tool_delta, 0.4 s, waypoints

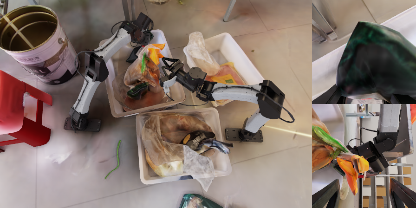R 47 745 527, -73 4 68, -3 -100 3, 64. L -69 878 795, 13 83 54, 97 1 -26, 44. Camera 1020, 1 92 40, 100 -1 0

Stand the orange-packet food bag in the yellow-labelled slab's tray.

R499494568502503499499 L500500500500500500489
